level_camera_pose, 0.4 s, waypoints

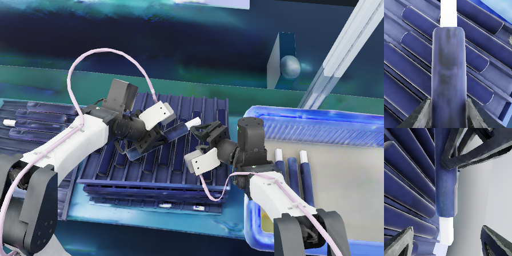R 29 766 361, -69 47 55, -24 -86 44, 62. L -69 789 378, 58 79 19, 51 -17 -84, 31. Camera 1051, 2 89 46, 100 -2 0
R507691340431547555476414544062 L483697344558579519551483416031

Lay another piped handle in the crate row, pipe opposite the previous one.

R506690341430546555476413542062 L484695344562576519548482414000
